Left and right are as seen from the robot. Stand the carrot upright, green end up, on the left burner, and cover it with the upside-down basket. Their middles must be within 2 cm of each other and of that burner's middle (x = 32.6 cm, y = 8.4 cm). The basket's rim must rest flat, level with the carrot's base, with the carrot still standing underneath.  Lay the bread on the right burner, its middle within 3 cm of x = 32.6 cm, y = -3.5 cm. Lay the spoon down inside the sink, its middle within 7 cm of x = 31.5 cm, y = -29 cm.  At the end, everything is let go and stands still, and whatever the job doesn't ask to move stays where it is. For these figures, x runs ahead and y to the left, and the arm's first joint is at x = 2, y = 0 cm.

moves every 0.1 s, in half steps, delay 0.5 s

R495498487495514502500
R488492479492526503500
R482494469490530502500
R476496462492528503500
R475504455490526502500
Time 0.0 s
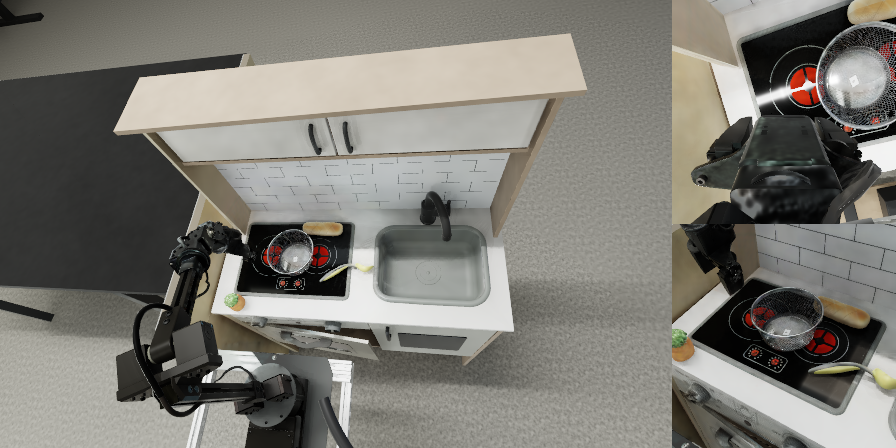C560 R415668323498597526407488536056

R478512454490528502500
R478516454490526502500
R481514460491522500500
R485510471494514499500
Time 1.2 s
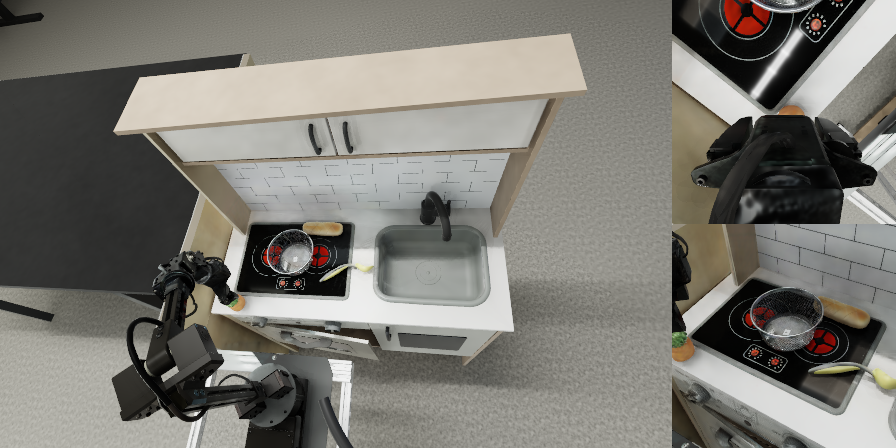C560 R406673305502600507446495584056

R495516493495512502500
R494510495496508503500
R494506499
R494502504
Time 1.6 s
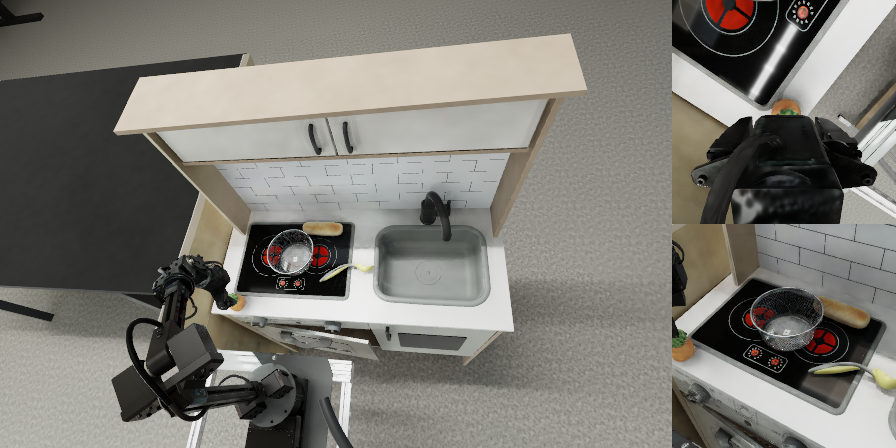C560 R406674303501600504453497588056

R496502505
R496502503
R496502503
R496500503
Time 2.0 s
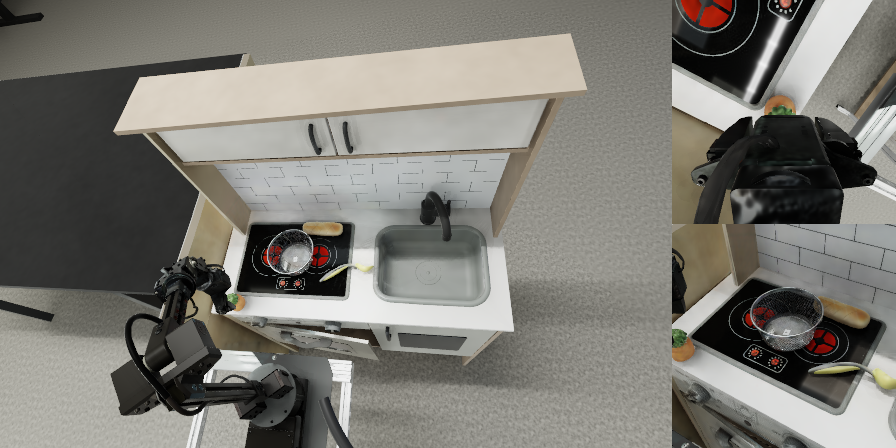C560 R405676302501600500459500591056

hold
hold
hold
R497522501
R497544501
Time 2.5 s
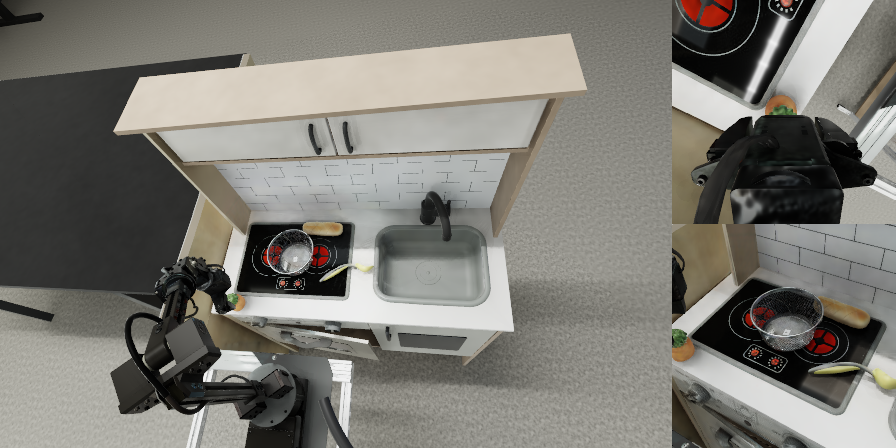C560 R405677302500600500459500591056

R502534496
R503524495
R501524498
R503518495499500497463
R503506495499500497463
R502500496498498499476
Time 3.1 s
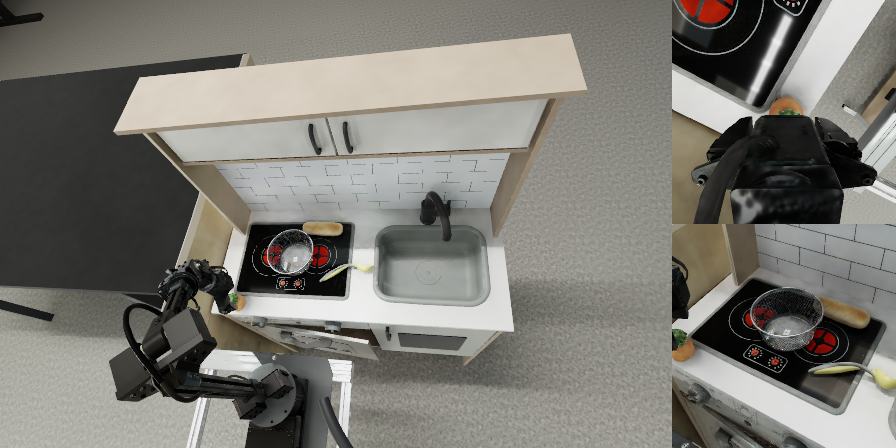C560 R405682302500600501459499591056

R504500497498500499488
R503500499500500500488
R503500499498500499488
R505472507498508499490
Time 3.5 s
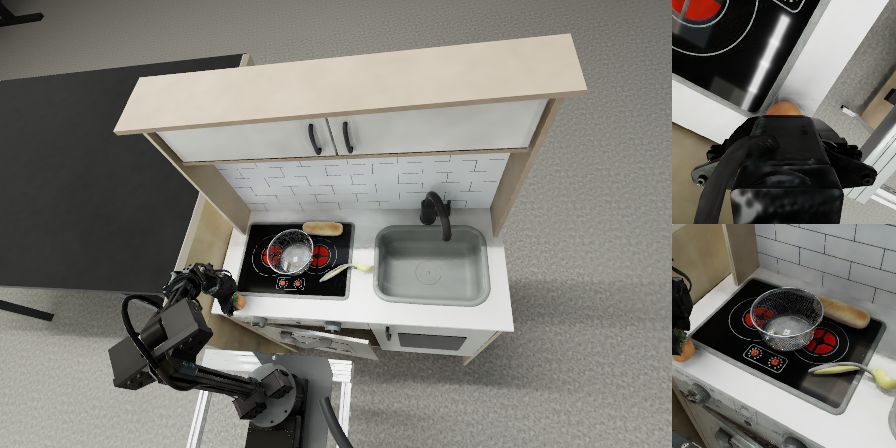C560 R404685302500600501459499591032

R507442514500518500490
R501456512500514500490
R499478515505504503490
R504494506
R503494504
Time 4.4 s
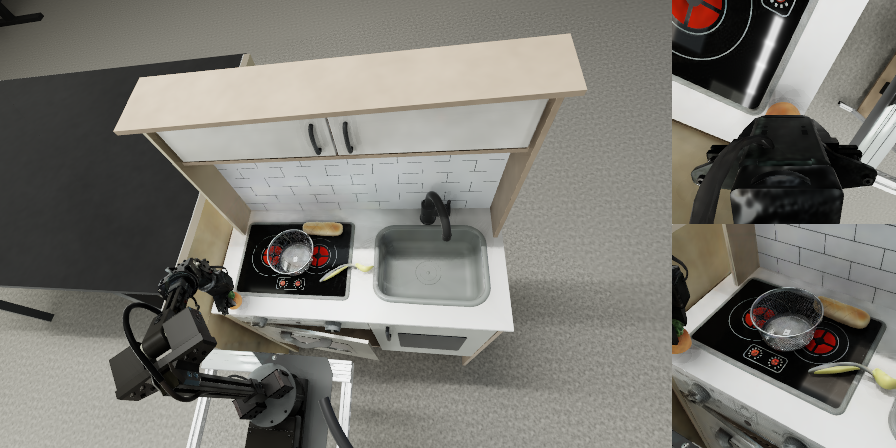C560 R405680302501600499464502593032

hold
hold
hold
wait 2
R508492526500512500490
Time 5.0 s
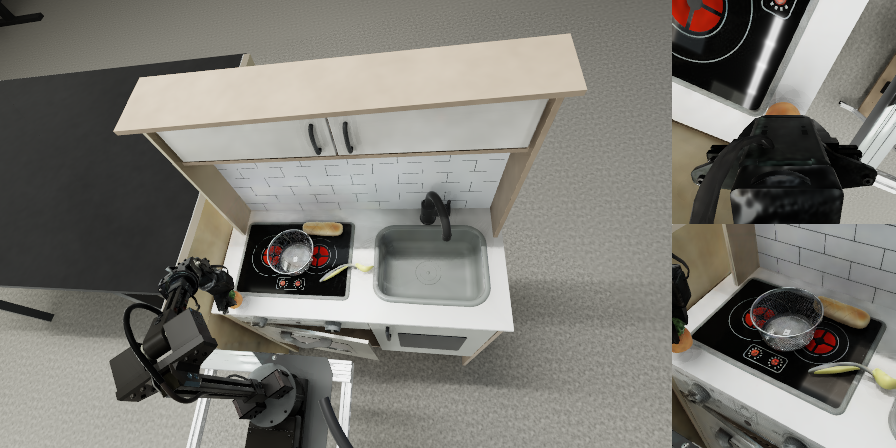C560 R405680303501600499465501594032

R516484554500524500490
R519484567500528500490
R523500564498526499490
R524510565496524498490
R526514566496524498490
R518512542498516499490
R519520529498516499490
R522526528498518499490
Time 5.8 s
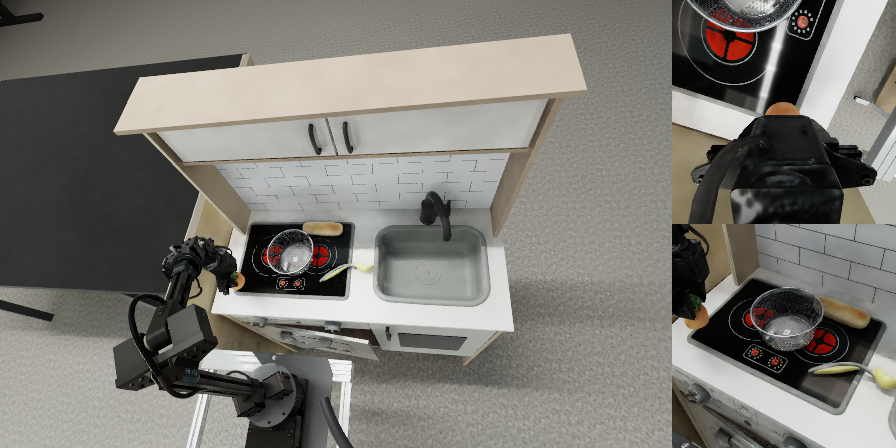C560 R408675315500600502480498598032

R524528529497520501490
R520524523497516501490
R514522518498514499490
R507516512498508499490
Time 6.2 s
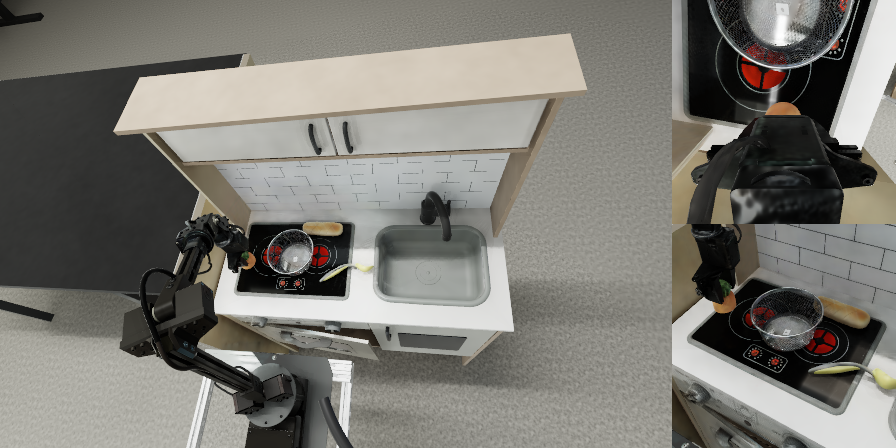C560 R412676325501600501492499600032

R506516505499504502490
R508516502
R509520500500504500490
R508522497
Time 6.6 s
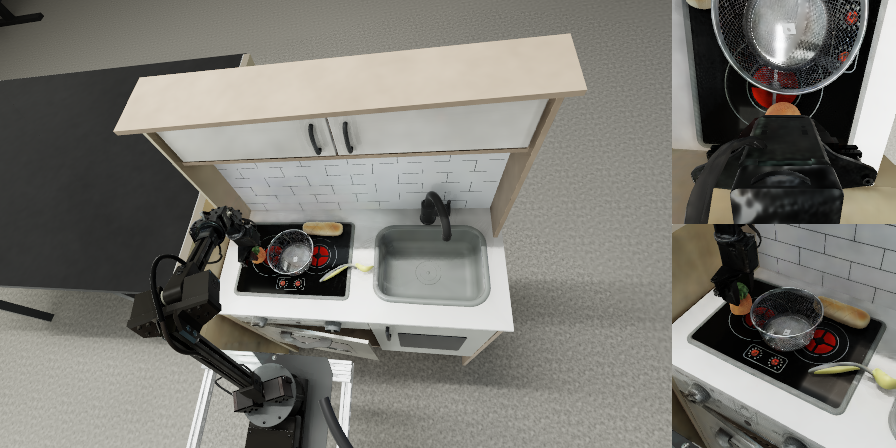C560 R417680330501600499504501600032

R508522497498504499490
R507518499
R504514497499502502522
R502512496499500502522
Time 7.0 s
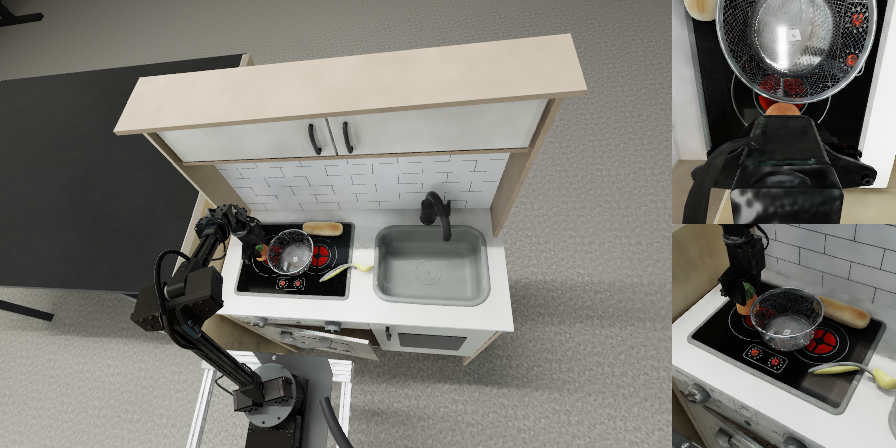C560 R418681331501600500507500600032

R500512496498500499515
R498512495
R500510496
R499508497
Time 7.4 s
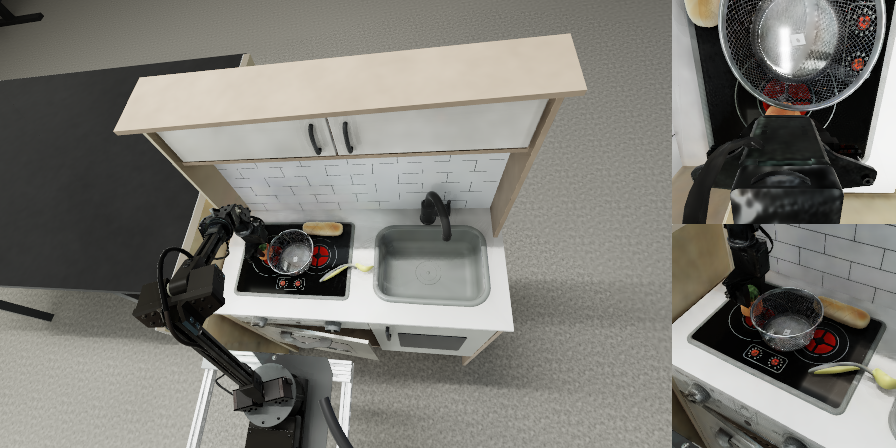C560 R419682332501600501508499600037

R499506497
hold
hold
hold
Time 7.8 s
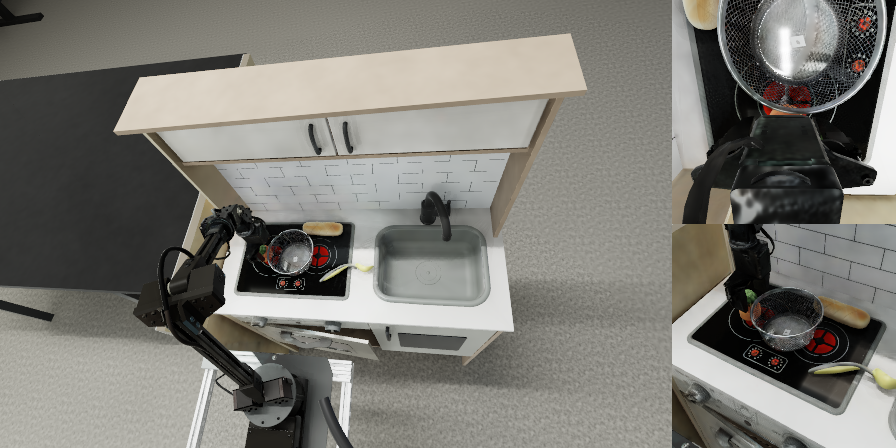C560 R420683332501600501509499600052

hold
R498466495
R501432489497498501500
R508430469491484500493
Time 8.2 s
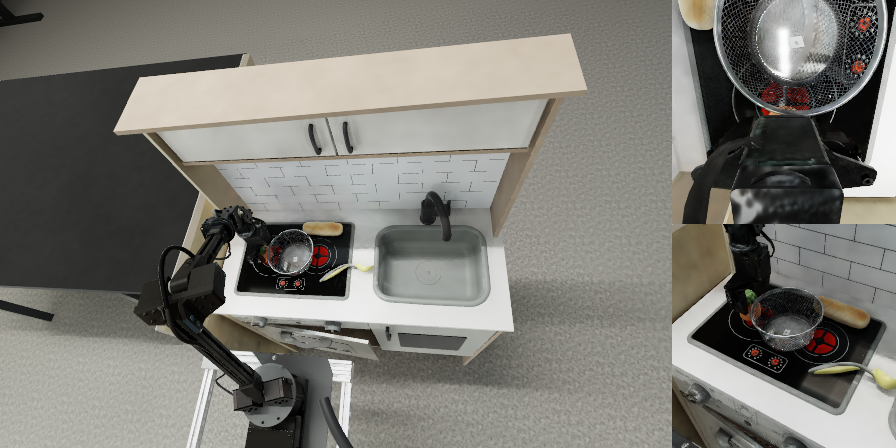C560 R420684332501600500509500600052

R518438453487472500493
R534462479482470500484
R549482508481472498487
R552498531482478496492
R538504547487484498500
R533506542490488497500
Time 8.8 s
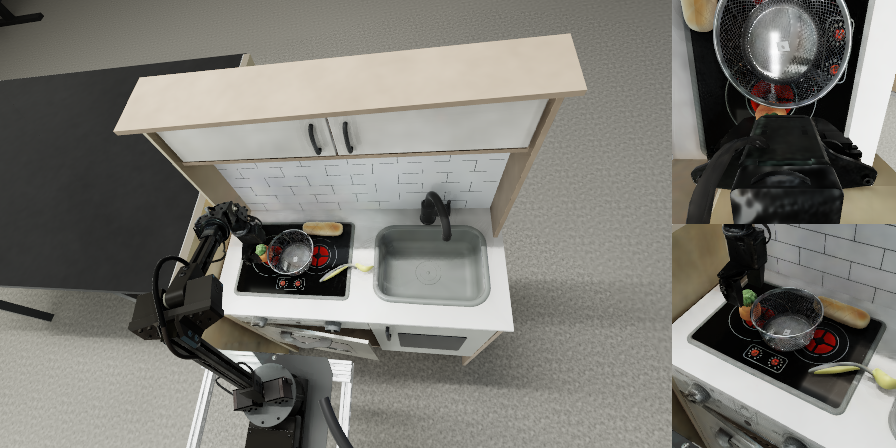C560 R421674326502600494497506600046

R528504533490490497500
R520502527495494497500
R513500524
R510500520
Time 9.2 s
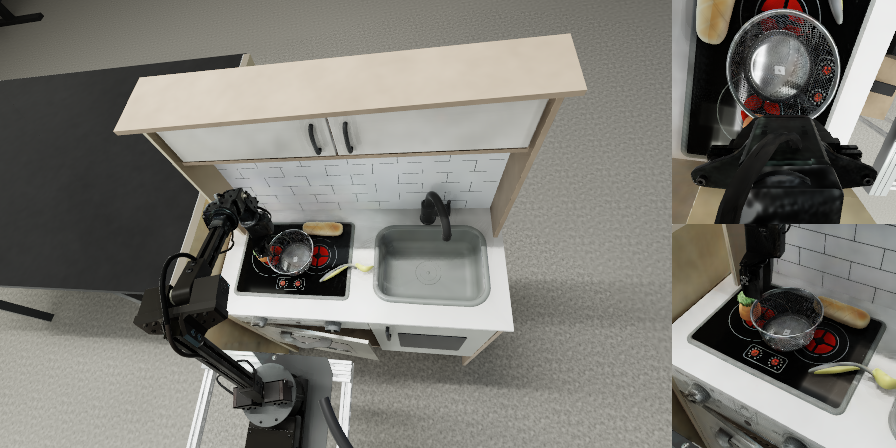C560 R429673329503598482480518596033

R512498517
R513498515
R513498515
R511498514
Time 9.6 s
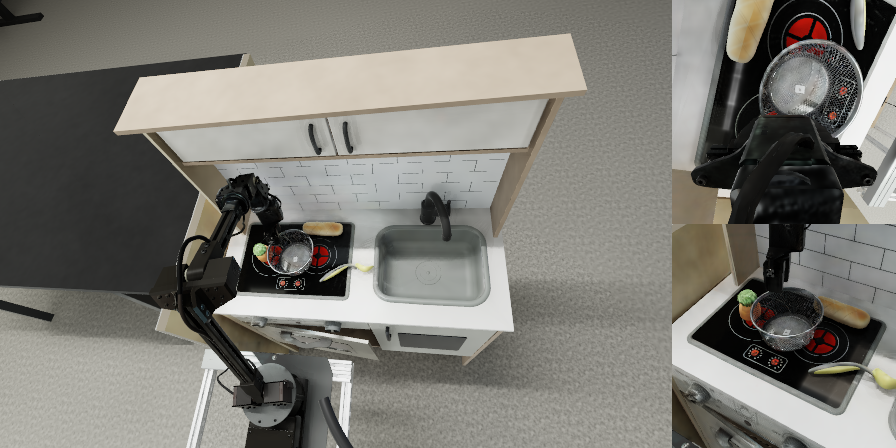C560 R432674335504598479476521595033

R510498511
R508498506
R508496502
R508494502
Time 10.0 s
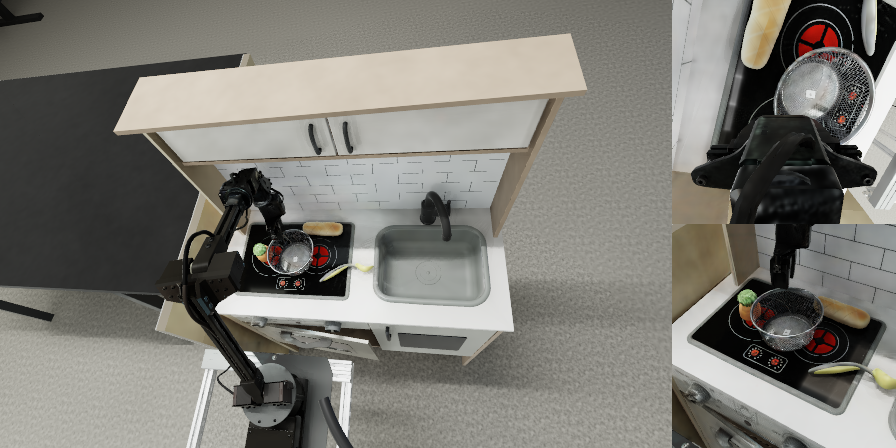C560 R432674339504598480476521595033

R506494501
R504498500
hold
hold
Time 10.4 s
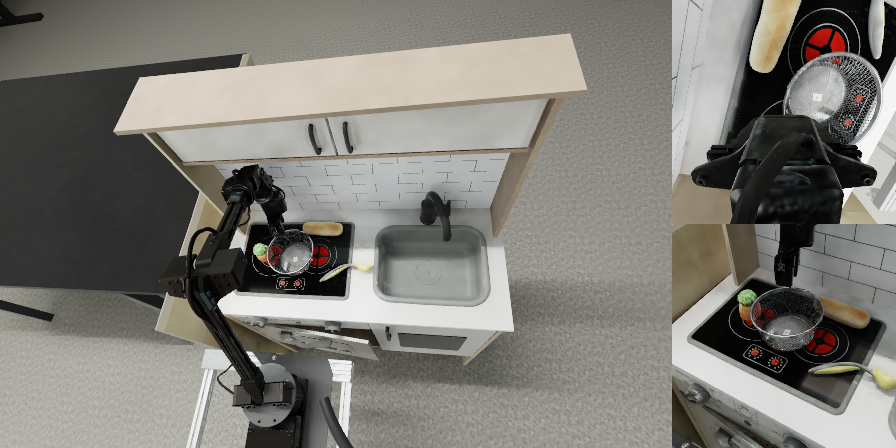C560 R433675340504598479476521595033

hold
R481490489504510500509
R462480477509522500509
R446482474517530501517
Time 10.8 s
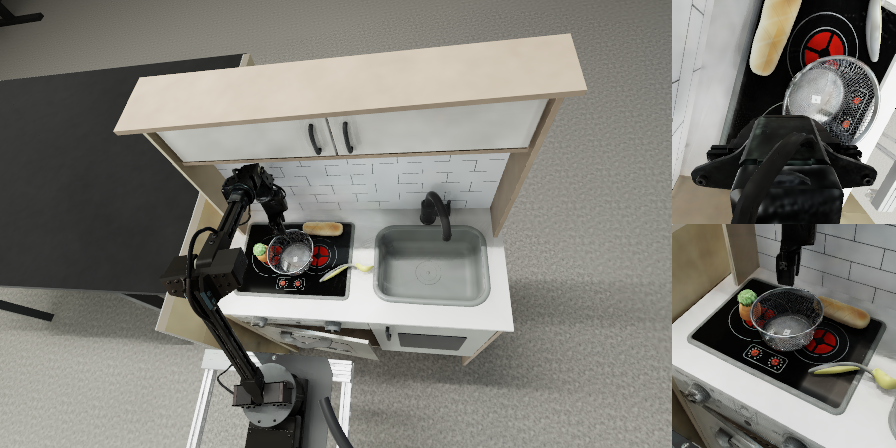C560 R433674340505598479476522595033

R440490472519528502513
R455496478512516503507
R464500483510514503500
R465502485512520503500
R463504485512516503500
R468502489510512503500
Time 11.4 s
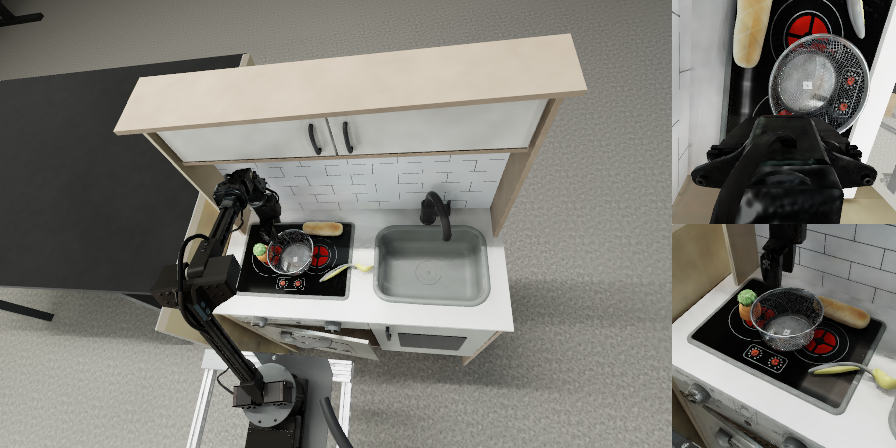C560 R428672336504599485495516599052

R476500491507510503500
R479502492507510503500
R481504493510514503500
R479506492512516503500
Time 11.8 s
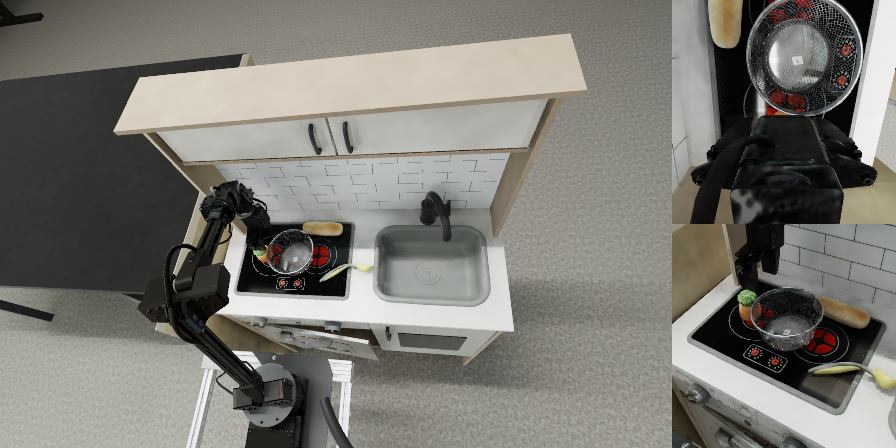C560 R423673334503599490506510599052

R481506493510516503500
R483506494507512503500
R486500498507506503500
R490498497
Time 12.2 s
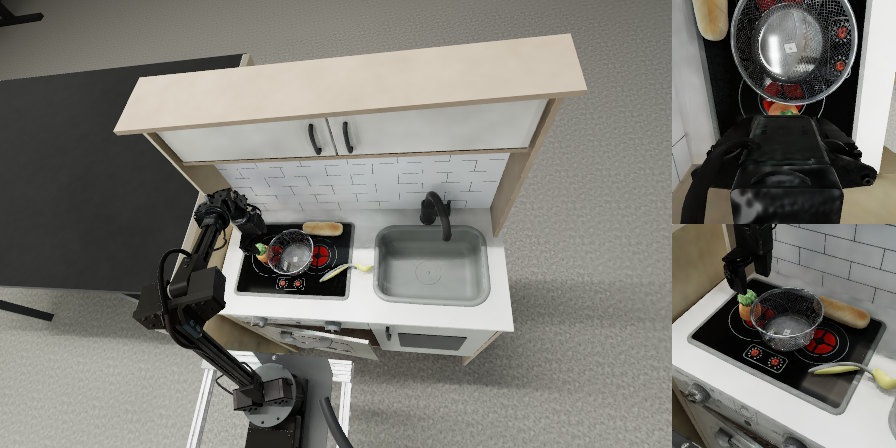C560 R420675332503600494515506599052

R490496497
R489496499
R489496499
R492496498
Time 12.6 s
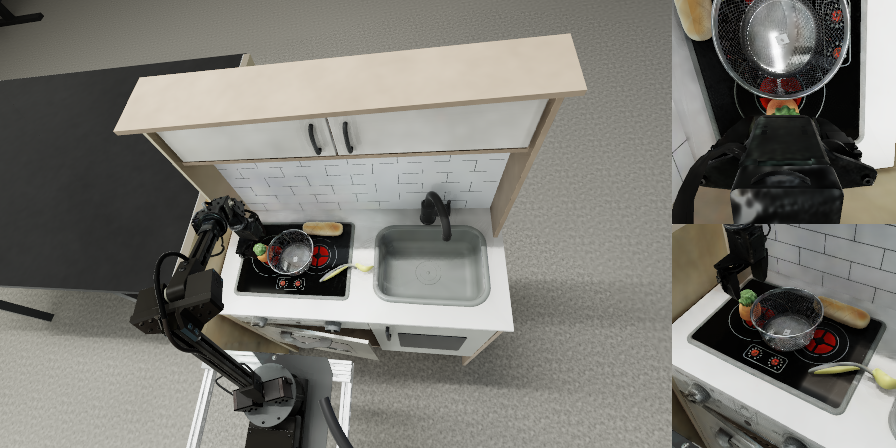C560 R419676332502600497523502597052

R492498498
R496498500
R496498500
hold
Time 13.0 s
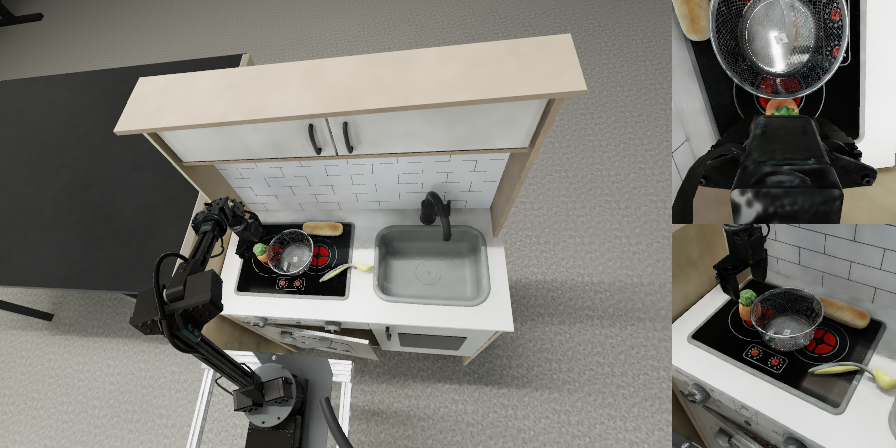C560 R418676332502600498523501597052

hold
hold
hold
R502522501
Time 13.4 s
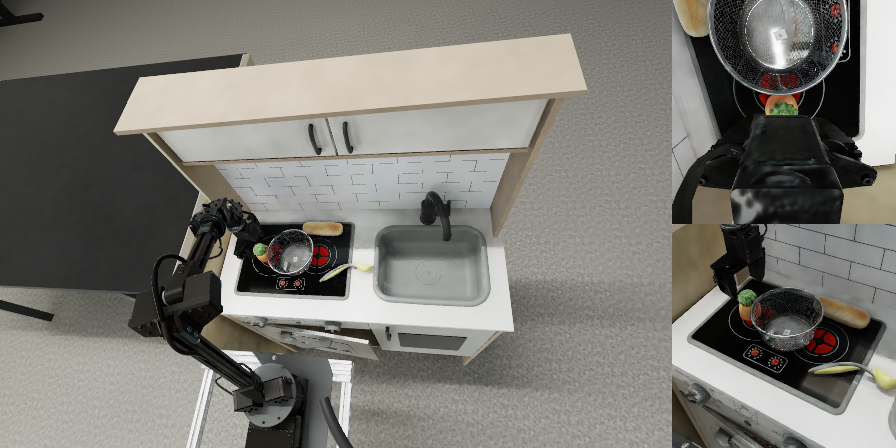C560 R418676332501600499523501597052

R503538499
R504538495
R504536495
R504532497
R504522495
R504514497496498498466
R504510497496500498466
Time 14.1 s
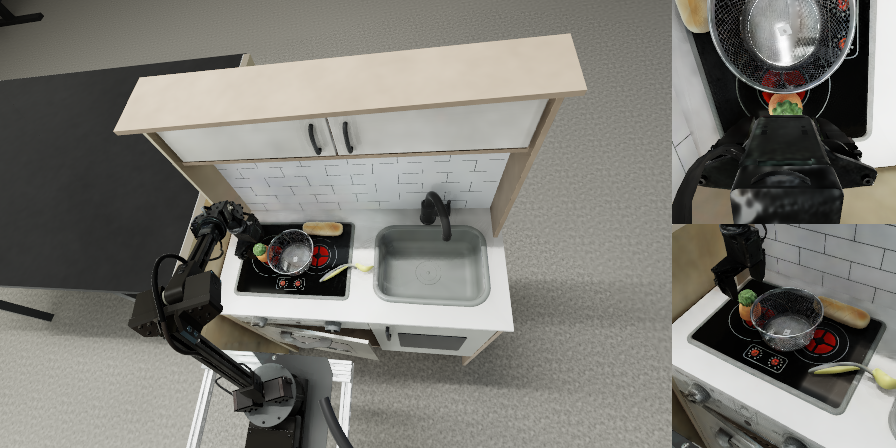C560 R417679332500600502524498597052

R503508499496500498479
R503508499496498500489
R505508498498498499489
R503506499498500499489
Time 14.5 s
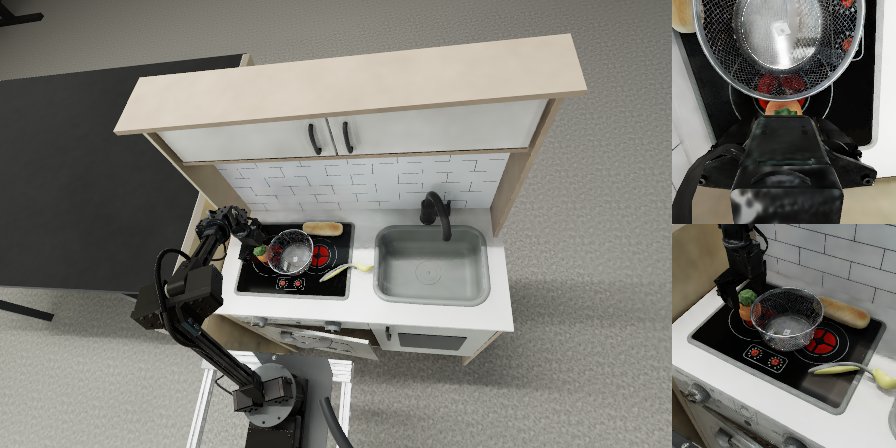C560 R417682332501600502524498597040

R509488500
R519474502
R513478502
R511486501
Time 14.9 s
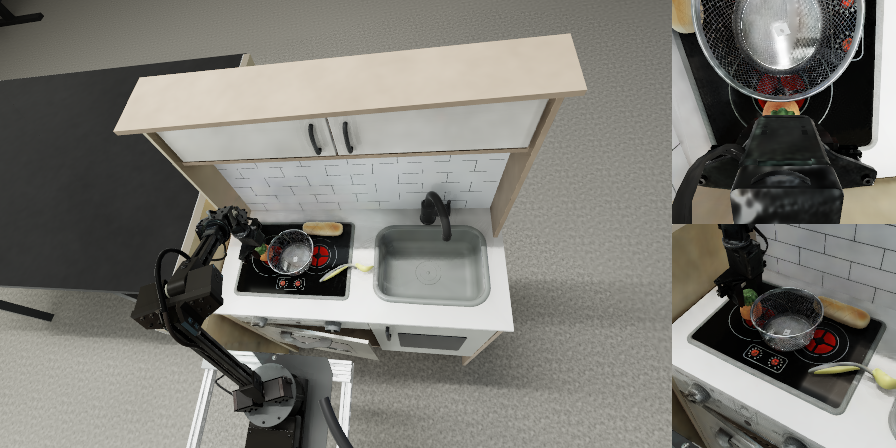C560 R417682332501600501524498597031

R504490502
R504490502
R504490500
R504490500
R504492502
R502494501
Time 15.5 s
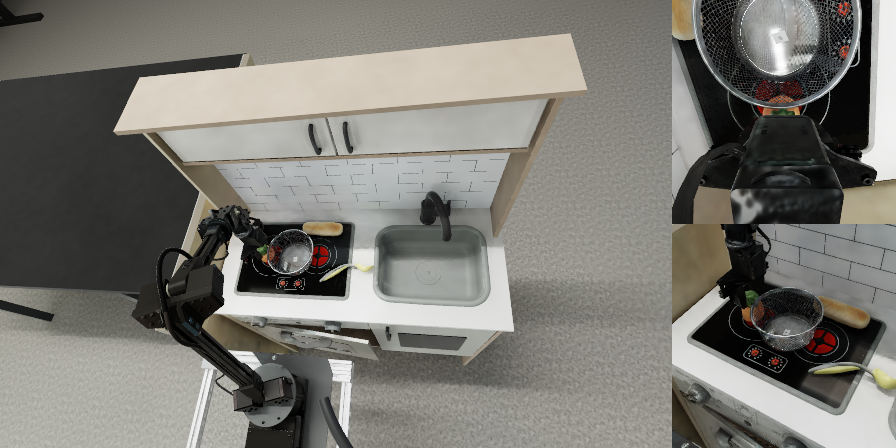C560 R419682331501600499523500597031

hold
hold
hold
hold
R502506501
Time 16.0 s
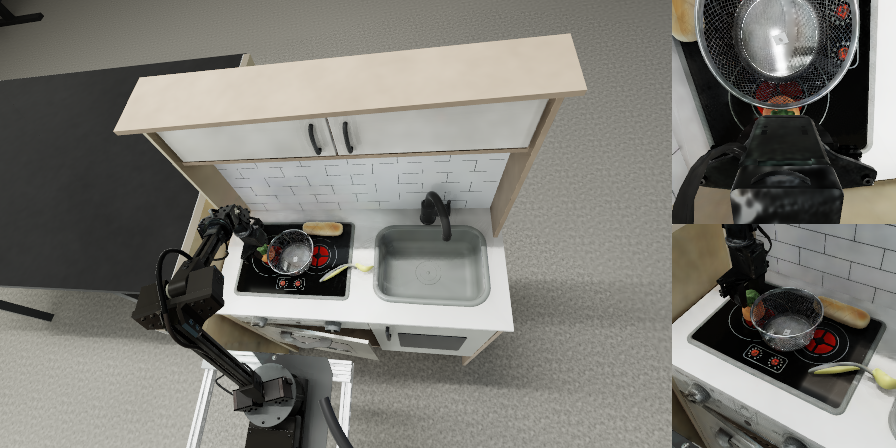C560 R419681331501600499523500597031

R502514501
R501516503
R503518504
R504518502
R501518503
R501512503500500500523
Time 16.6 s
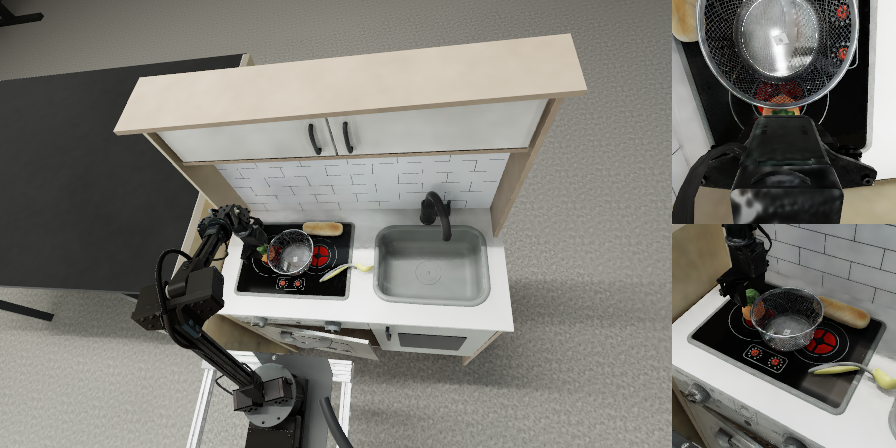C560 R419681331501600499523500597031

R501510503500500500523
R499508502500500500515
R499508502
R499508502
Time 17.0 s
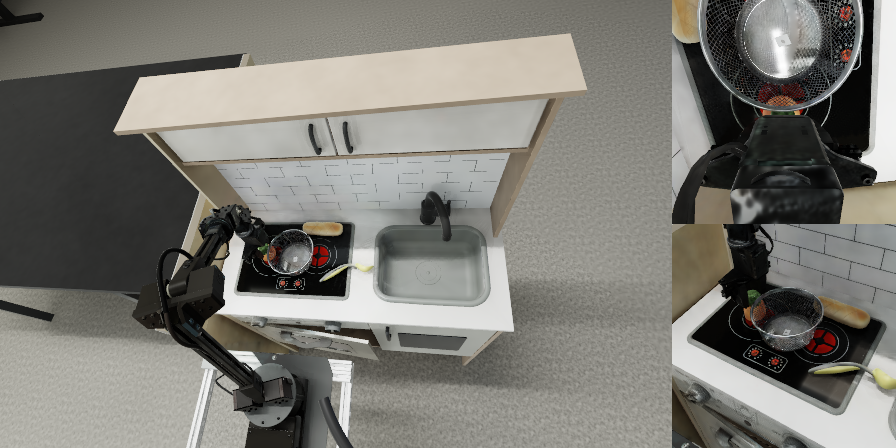C560 R420682332501600500523500597031

R499508502
R499506502
hold
hold
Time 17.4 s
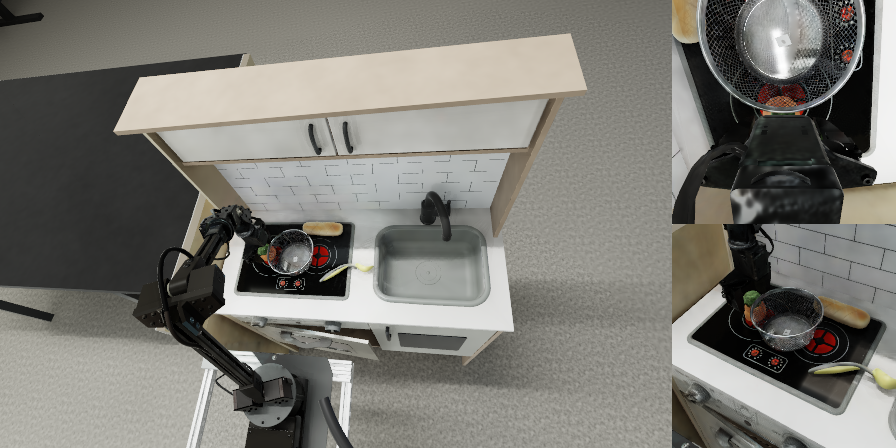C560 R420682332501600500523500597052

hold
hold
R498468499
R499438497
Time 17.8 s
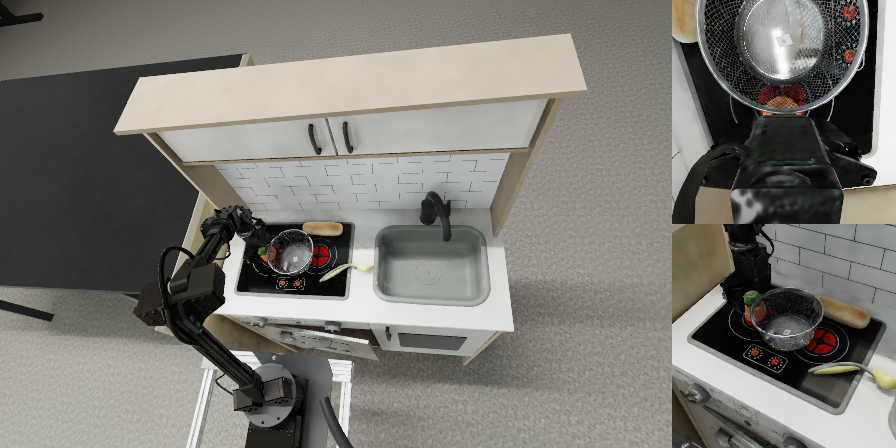C560 R420683332501600499523500597052

R506444492493486501500
R510456489490474502500
R523472493487472500489
R530476503487472500489
R539482516487472500485
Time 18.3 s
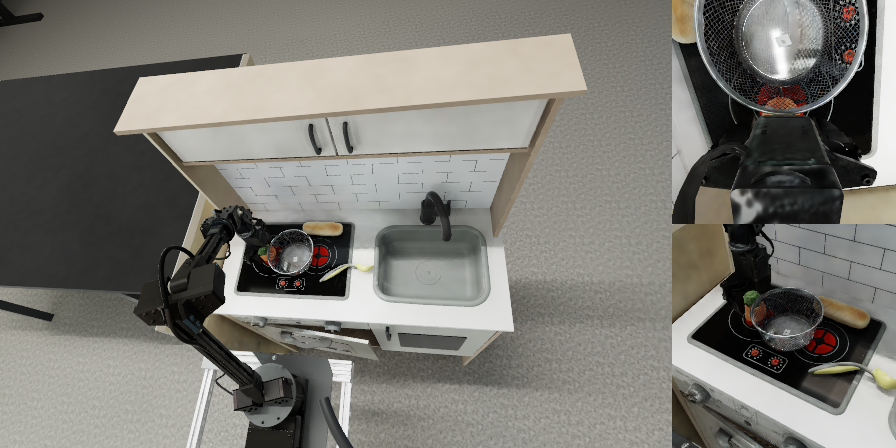C560 R420681330501600497523503597052

R542488522487472500490
R539498525486476498494
R533502524486480498500
R526500519489482499500
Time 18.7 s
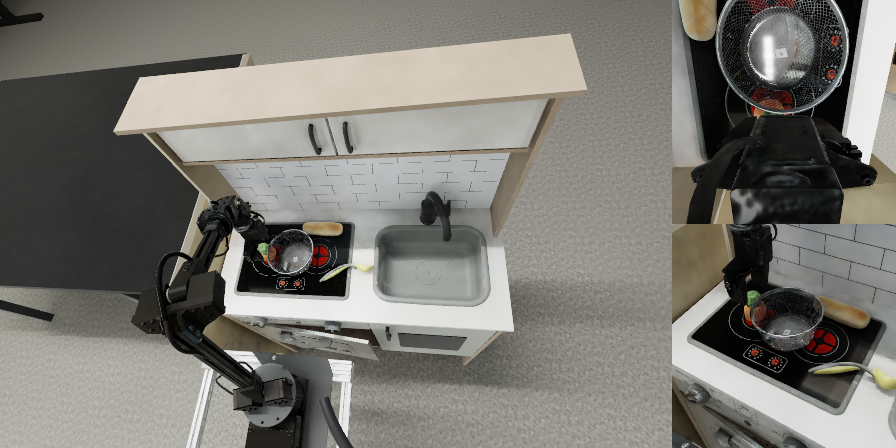C560 R423674330502599489501510599043

R517498510495490497500
R514500509
R510500511
R513502511496498498500
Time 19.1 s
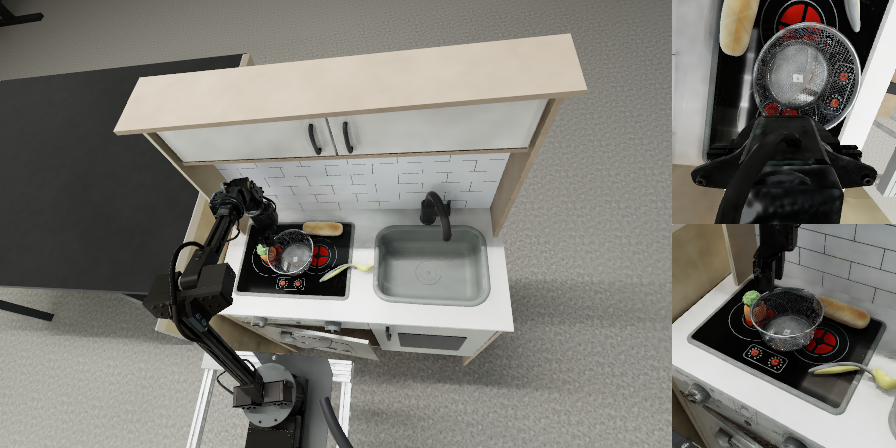C560 R430673335503598482481518596033

R513502511
R513500511496498498500
R511500510
R510500507
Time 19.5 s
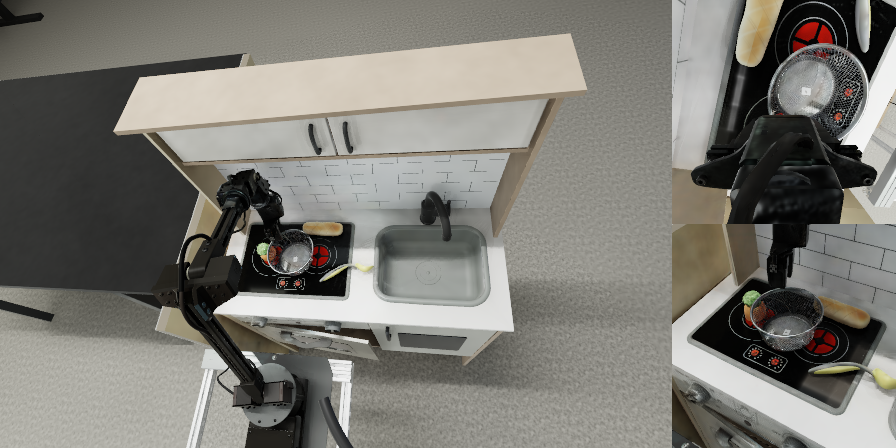C560 R432673337504598481477520595033

R507498503
R505498498
R504498497
R504498497
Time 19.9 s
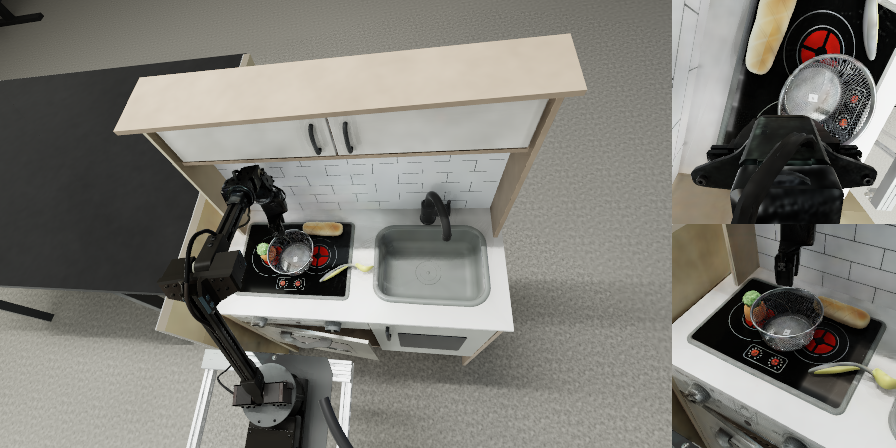C560 R434674340504598480476520595033

R505496498
hold
hold
hold
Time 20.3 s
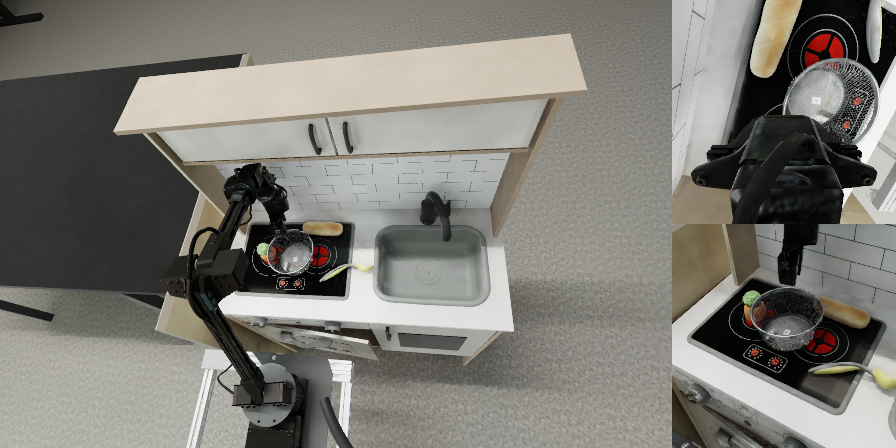C560 R434674341504598480476520595033

hold
R503522495
R503540490
R503534490
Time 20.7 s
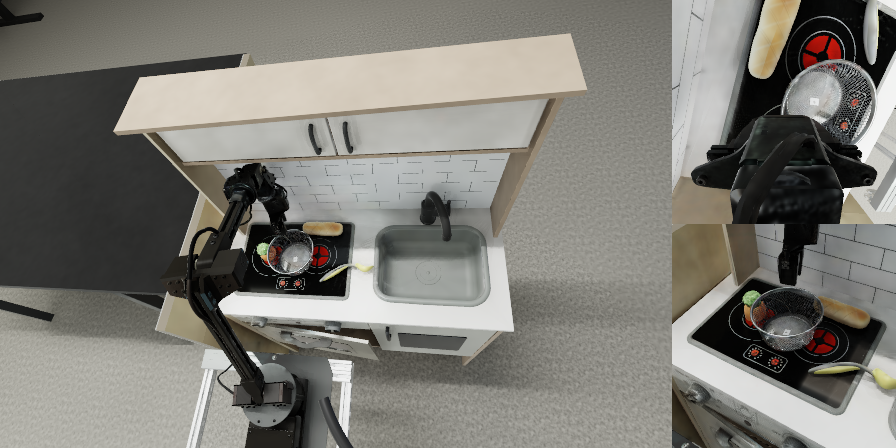C560 R435674340505598479476521595033

R502530492
R500528496
R500520496500498500467
R499510497500498500467
R500504500500500500482
hold
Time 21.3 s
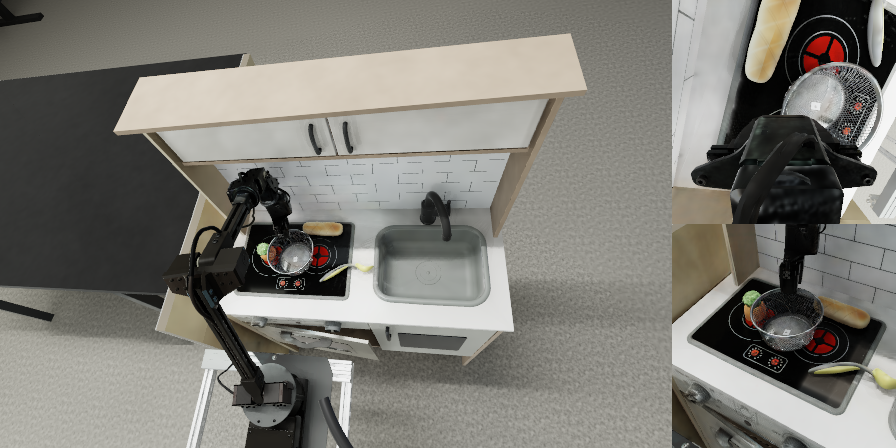C560 R435678340505598479476522595033

hold
R499504497
R500480500507498503497
R499458502514498507497
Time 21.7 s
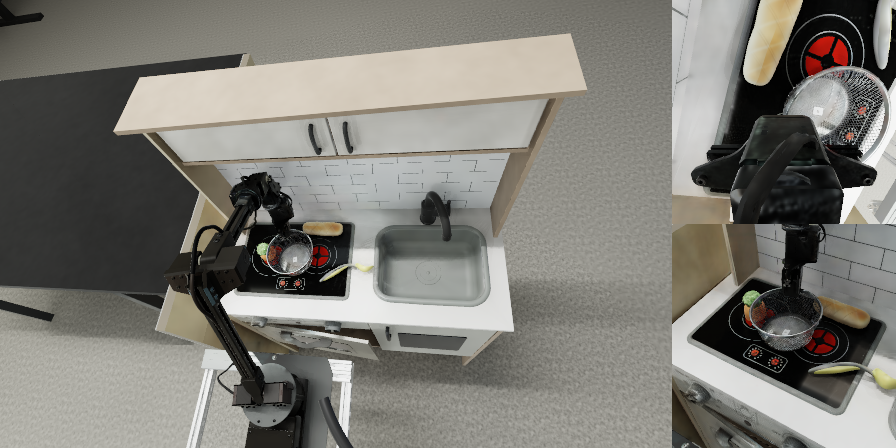C560 R435680339505597478476522594004

R500468500509500504497
R498478504505500503497
R496490500
R497492501
R495492502
R495492502
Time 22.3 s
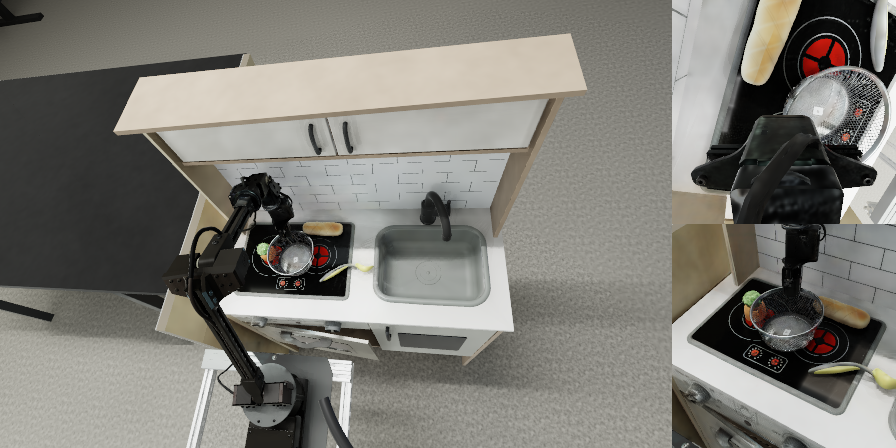C560 R436677339505598482474519595004

R496494500
R499494502
hold
hold
hold
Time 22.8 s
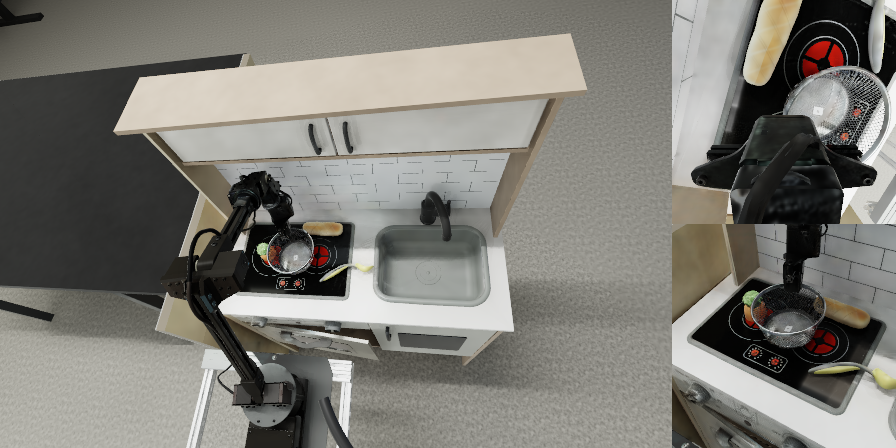C560 R436677339504598482474519595004

R498488499514498509497
R497478501527496517497
R498468499534494521497
R501468498533494520497
R500466496532496517497
R497466496533498518497
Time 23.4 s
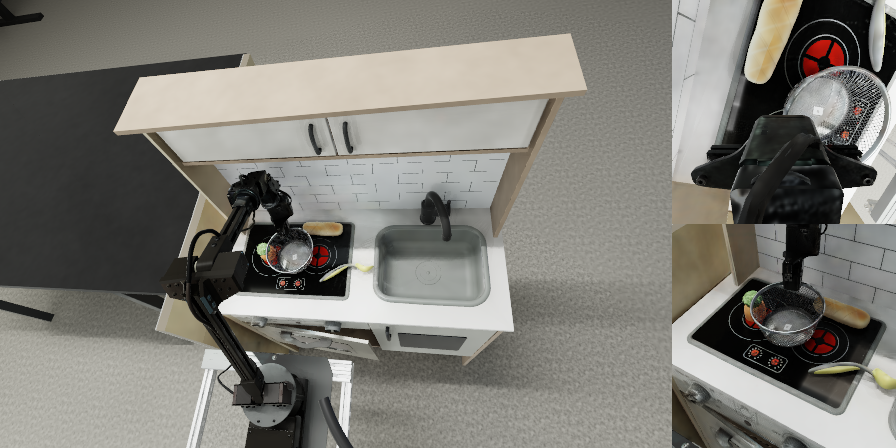C560 R435676339501599485472514595004

R497466496533496520497
R498466495531496519497
R498466495531496519496
R495466496533496520497
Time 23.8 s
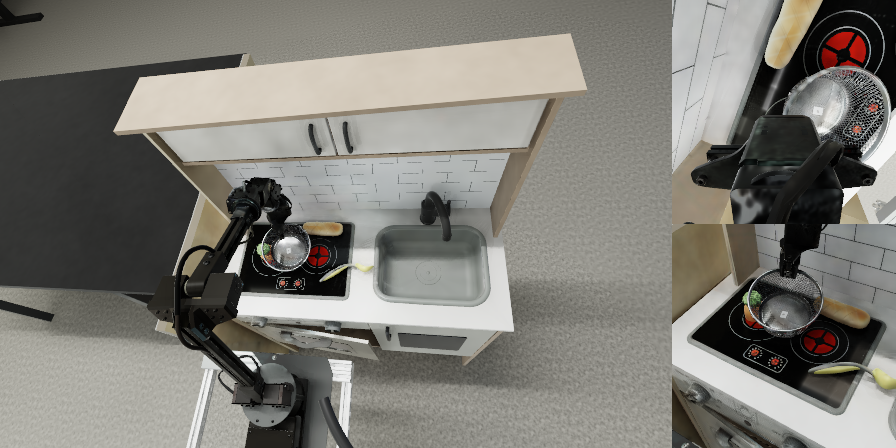C560 R434669339486599509466486593004

R496468494531498519497
R496468494531496519497
R496468494531496519497
R497472492531498519497
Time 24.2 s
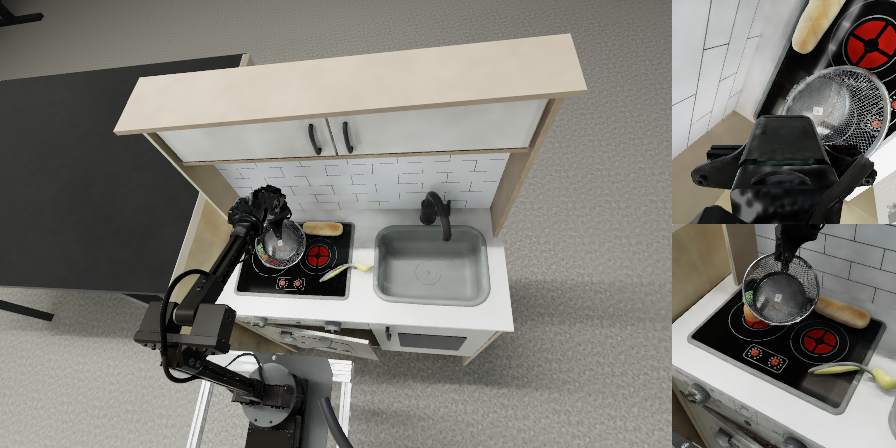C560 R432662338469590531466459585004

R495474491531498519497
R495474493531496519497
R494478490528496520497
R492478489527496522497
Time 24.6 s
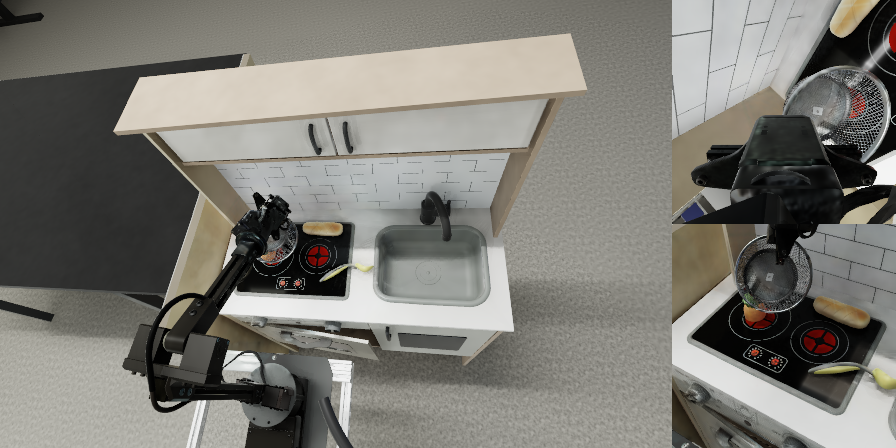C560 R430655338453574549470435570004

R490482489529492523497
R490482489530492521497
R492488489528494520497
R491492491527494522497
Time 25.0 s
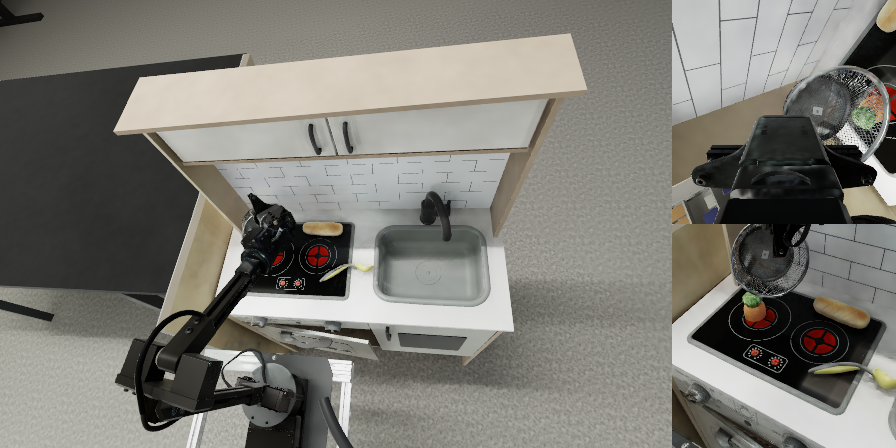C560 R429649337444553564479416551004

R491496491527494522497
R491506491525492523497
R491510491526492524497
R495512493526494524497
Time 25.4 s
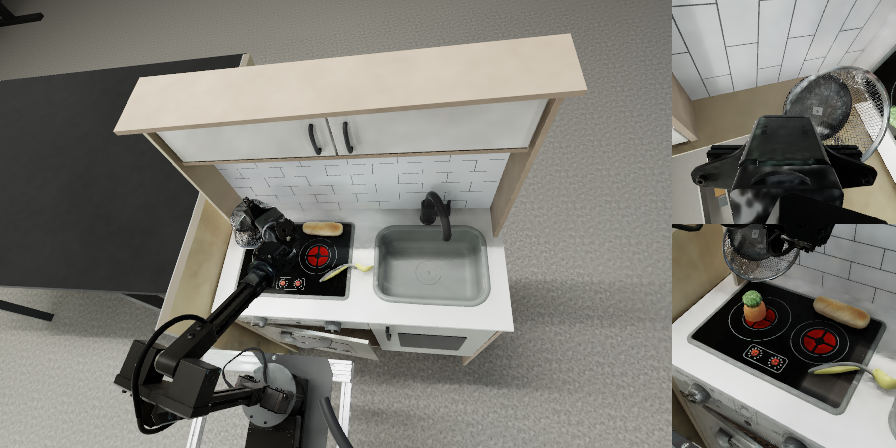C560 R426643335434527570489404527004

R495518493525492523497
R493522492526492524497
R491546491514494518497
R490564493504496511497
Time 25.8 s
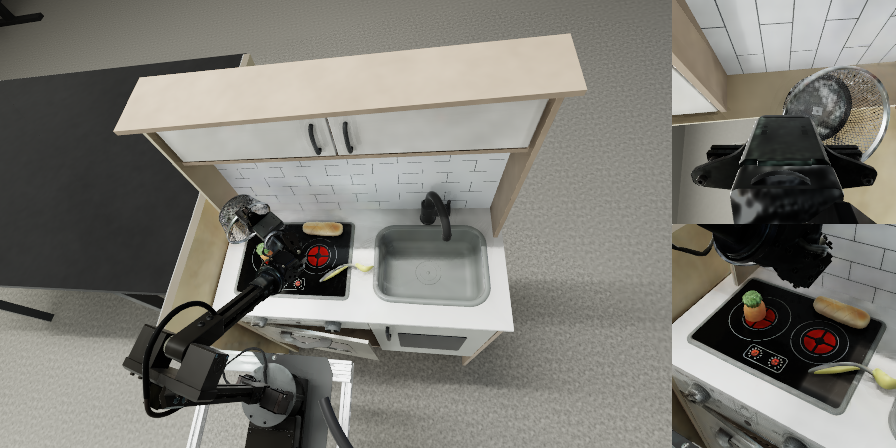C560 R424641334428499570503400502004

R486560493501496507497
R489536495497496505497
R494530495496496505497
R495530496
